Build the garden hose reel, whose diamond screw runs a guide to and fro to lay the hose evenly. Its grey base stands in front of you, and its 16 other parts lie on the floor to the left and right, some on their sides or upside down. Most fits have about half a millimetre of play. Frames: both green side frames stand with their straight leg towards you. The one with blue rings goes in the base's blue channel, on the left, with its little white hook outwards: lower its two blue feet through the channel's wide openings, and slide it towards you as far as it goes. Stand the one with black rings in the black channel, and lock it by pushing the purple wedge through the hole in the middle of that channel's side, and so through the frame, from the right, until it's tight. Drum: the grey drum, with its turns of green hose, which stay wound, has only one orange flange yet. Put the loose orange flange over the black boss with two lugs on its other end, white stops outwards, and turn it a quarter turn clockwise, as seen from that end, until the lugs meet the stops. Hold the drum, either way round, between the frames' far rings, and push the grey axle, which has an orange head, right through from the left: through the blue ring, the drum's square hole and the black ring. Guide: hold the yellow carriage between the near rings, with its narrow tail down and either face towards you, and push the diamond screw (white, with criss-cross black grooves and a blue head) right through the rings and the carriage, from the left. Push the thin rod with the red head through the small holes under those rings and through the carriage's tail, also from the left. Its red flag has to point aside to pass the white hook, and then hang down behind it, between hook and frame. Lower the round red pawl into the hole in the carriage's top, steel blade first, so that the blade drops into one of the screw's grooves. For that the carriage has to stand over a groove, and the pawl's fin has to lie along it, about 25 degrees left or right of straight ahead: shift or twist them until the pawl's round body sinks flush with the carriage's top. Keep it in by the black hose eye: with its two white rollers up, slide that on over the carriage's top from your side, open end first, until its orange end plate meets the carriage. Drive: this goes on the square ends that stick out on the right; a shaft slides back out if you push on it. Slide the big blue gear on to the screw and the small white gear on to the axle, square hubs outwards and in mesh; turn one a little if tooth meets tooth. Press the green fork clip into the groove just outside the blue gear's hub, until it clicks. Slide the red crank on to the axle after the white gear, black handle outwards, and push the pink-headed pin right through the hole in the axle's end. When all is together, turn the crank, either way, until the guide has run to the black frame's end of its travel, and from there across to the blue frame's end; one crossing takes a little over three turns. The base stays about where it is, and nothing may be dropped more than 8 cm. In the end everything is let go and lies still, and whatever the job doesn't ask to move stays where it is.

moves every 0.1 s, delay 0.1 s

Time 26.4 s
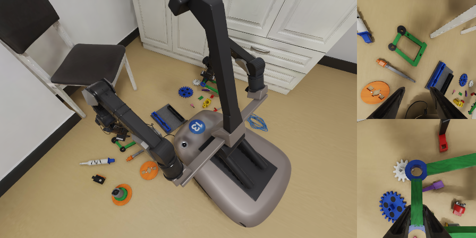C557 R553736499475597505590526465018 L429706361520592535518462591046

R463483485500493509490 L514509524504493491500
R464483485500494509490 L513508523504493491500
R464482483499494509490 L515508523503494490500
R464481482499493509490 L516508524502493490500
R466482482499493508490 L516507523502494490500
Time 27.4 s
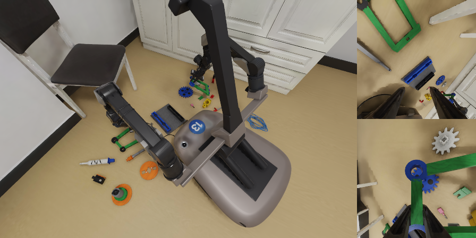C557 R525722484450587497586549482018 L441712382538579549479456587046

R467487475498492510490 L520505520501495489500
R468489474498492510490 L520505519501495489500
R468490471498492510490 L520505519500495488500
R470491471497493509490 L521504518500496489500
R471491469497492509490 L522504517499496489500
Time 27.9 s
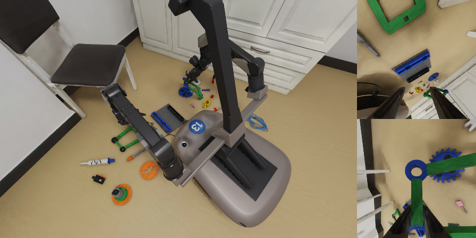C557 R511716473438578488579561490018 L449714391547571553461462584046

R471491469497492510490 L523503516499496488500
R471491470498492510490 L522503517500497488500
R473491468497492509490 L522503516499497488500
R474490465496492509490 L523503515498497488500
R475490466497492509490 L523502514498498489500
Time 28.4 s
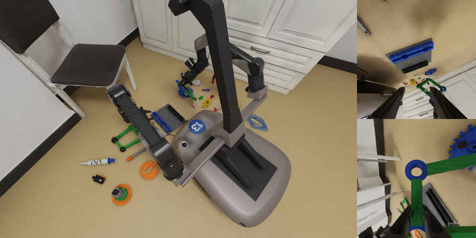C557 R500712461430568478570571496018 L458714398556562555448474581046

R476488465497492510490 L524502514498498488500
R477487464497491510490 L525501514498497487500
R479488465497491509490 L524502512497498488500
R480487464496492509490 L525502511497499488500
R480486463496492510490 L525500512497499488500
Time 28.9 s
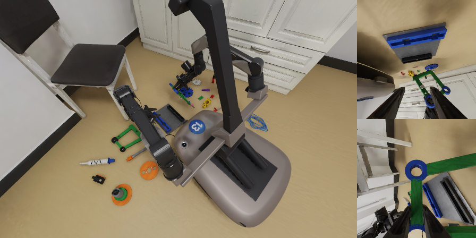C557 R490706447424556467559581501018 L468715405565552556439490579046

R482486463496491509490 L525501510497499488500
R484485462496491509490 L527500511496499487500
R484484463497492509490 L527500510495499487500
R487486467497493508490 L525500509497500489500
R491490473497494506490 L524500508497501490500
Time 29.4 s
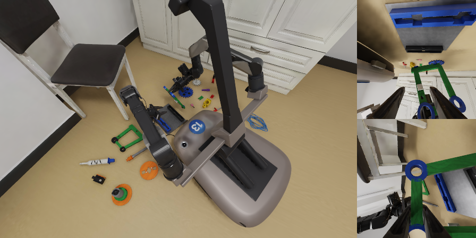C557 R483699432422543455546588504018 L479714410573540555437511577046

R494492479498495505490 L522500507497500491500
R495494483498496504490 L521500506497500492500
R495494485498497503490 L517500504498501493500
R497496490498498502490 L513501504499501496500
R498498493 L511502504
